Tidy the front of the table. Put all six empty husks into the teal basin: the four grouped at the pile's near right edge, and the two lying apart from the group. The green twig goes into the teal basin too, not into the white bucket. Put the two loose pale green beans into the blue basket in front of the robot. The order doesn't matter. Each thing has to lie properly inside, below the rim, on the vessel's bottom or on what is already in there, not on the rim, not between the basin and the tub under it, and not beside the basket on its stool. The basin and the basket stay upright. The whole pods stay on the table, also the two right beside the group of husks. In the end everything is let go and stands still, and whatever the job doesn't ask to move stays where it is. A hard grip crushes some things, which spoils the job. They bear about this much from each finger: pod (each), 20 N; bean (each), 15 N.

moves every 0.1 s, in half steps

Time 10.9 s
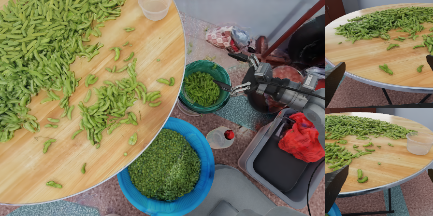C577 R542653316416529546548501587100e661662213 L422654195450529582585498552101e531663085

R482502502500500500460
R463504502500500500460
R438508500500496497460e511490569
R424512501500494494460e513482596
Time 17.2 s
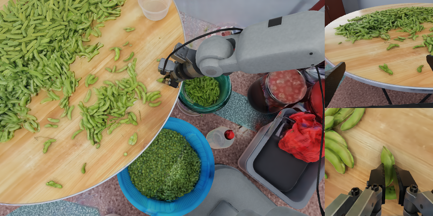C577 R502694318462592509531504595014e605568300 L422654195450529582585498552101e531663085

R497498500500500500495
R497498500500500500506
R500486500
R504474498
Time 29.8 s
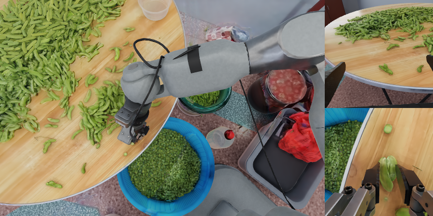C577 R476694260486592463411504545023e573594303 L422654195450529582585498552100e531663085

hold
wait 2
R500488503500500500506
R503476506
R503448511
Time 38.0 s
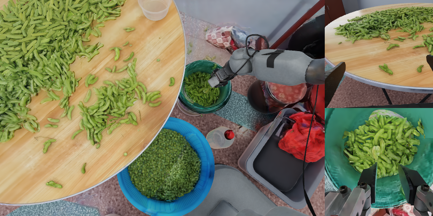C577 R568764343488599507445487583029e629624298 L422654195450529582585498552100e531663085

R465364485483498509492
R464362486485498511495
R459364482485498511500
R456366480484500512500e538474485
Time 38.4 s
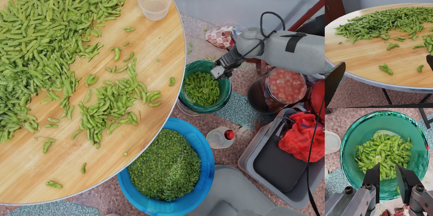C577 R564741339484599497445494583023e637615297 L422654195450529582585498552100e531663085

R454368477486502512500e533482484
R453370474486502512500
R444374463486502512500
R439376466489504512500
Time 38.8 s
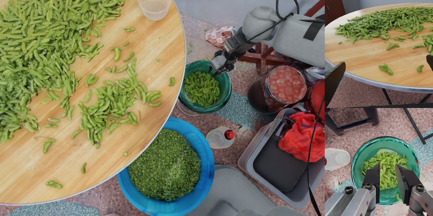C577 R554712333476596485447500585023e642611294 L422654195450529582585498552100e531663085

R431384457489506512500
R425390451489508509500
R416402443490510508500
R406410437492512509500
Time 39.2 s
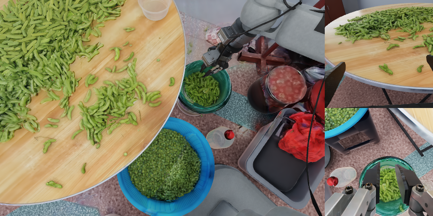C577 R539692323470593481454504589023e641608295 L422654195450529582585498552100e531663085

R399428427495516509500
R396442425496518507500e472518513
R392464416497520503500e453418525
R388478412497526503500
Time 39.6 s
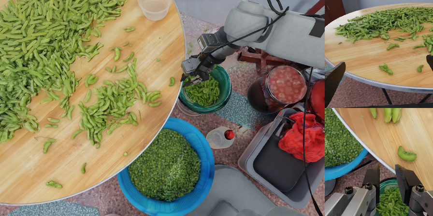C577 R518682309462591481464505593023e634605298 L422654195450529582585498552100e531663085

R404496427501532496500e406302523
R415504433504538493500e393314517
R440512453508540488500e403352506
R463518469508534488500e419400503
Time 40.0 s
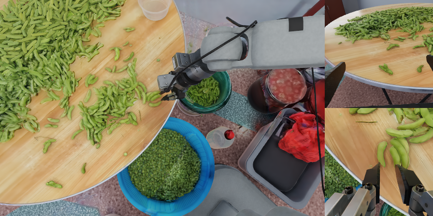C577 R500682297460591489483505598023e620583302 L422654195450529582585498552100e531663085

R482516478505518491500e446448500
R485512481501508496500
R492504490
R500502492
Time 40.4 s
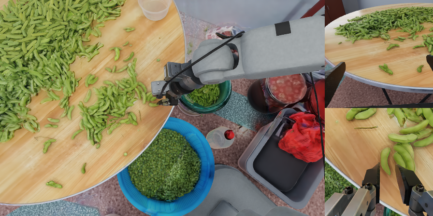C577 R498684295462592493489503599023e613577302 L422654195450529582585498552100e531663085

R503502494
R501502496
R503500497
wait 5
R493516499
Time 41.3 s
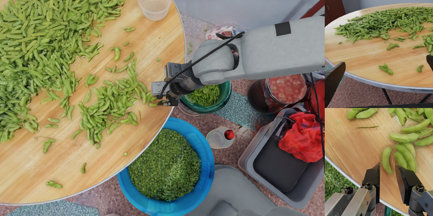C577 R498684294462592492489504599023e613577302 L422654195450529582585498552100e531663085

R486530495
R484538497
R487536499e459480498
R493530502e462468495
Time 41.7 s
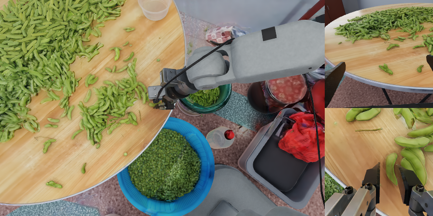C577 R495690292461592491489505599023e607577303 L422654195450529582585498552100e531663085

R503524508
R502518510
R500514506e476478494
R502512504500500500495e478476494
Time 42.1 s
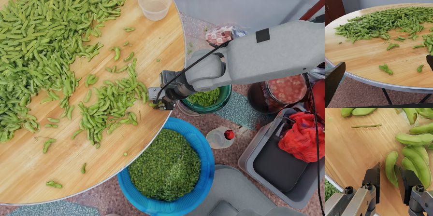C577 R495693293461592492489504599022e603573302 L422654195450529582585498552100e531663085

R505504507501500499495
R500502506500500500492
R499500501500500500492
R500502503501500499492
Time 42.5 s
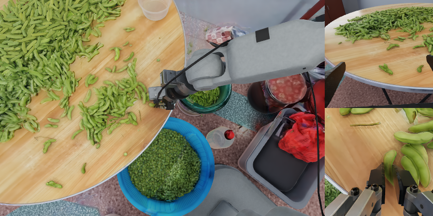C577 R495694293462592492489504599013e602572302 L422654195450529582585498552100e531663085

R500502503501500499494
R500502503500500500495
hold
hold
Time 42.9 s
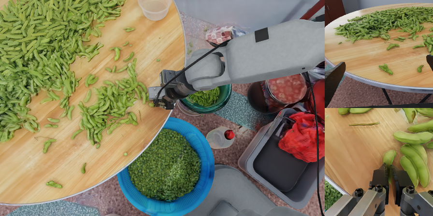C577 R495694293462592492489504599008e602572301 L422654195450529582585498552100e531663085

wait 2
R503488500
R507476501
R510448501
R514430499e524442473
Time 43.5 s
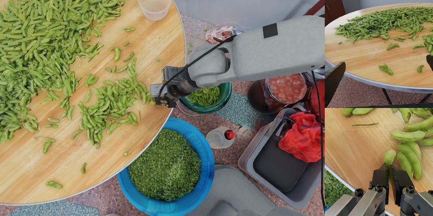C577 R497687294462592492490505599008e605569300 L422654195450529582585498552100e531663085

R507450498e512452478
R503482500
R504502496
R501500496
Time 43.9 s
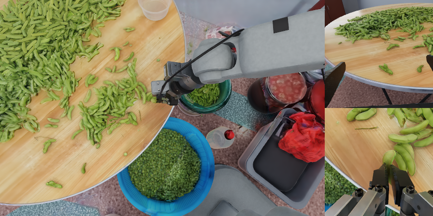C577 R498683294462592492489504599008e606564298 L422654195450529582585498552100e531663085

R500498494
R500498494
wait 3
R516494515500494500500
R535490529500486500500
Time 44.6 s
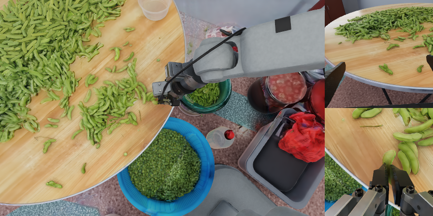C577 R500682294463592489485505599008e608564297 L422654195450529582585498552100e531663085

R560488562501482501500
R572486576500478503500e547490486
R588494590501476501500e549498488
R599502603504474498500
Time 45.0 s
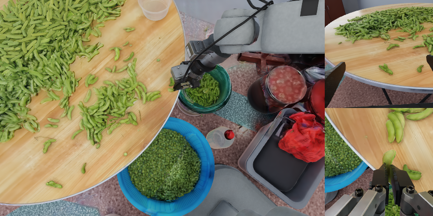C577 R516681307464592482466505594008e617564296 L422654195450529582585498552100e531663085

R600522601504478498500
R598534600507480498500e536540508
R594558590507482495500e525548514
R585574582508486494500
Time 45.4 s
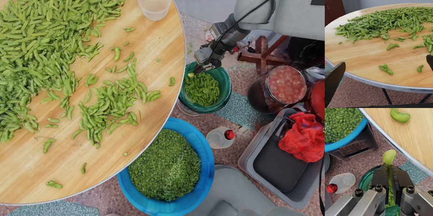C577 R534689324469593480451502587008e623571297 L422654195450529582585498552100e531663085

R574590573511490494500
R573602566511494491500
R566616555514496488500
R559622548516496488500e487558520
